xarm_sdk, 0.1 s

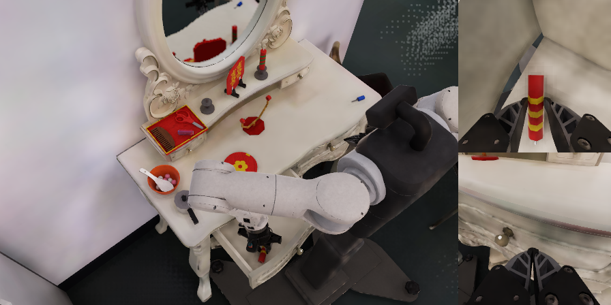R 229 -280 73, 79 29 -54, 34 -94 0, 0. L 126 259 31, -29 1 -96, 82 52 -25, 23. Camera -124 614 1357, 41 -33 -85, -63 -77 0
right.set_servo_cartesian([228.7, -280.5, 73.4, -180.0, -57.5, 20.0])
right.set_gripper_position(0)
left.set_servo_cartesian([125.6, 258.8, 31.1, -165.6, -9.4, 120.3])
left.set_gripper_position(237)

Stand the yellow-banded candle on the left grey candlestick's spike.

right.set_servo_cartesian([228.7, -280.6, 73.4, -180.1, -57.6, 20.1])
left.set_servo_cartesian([137.8, 257.7, 72.1, -165.6, -9.5, 120.2])
left.set_gripper_position(0)
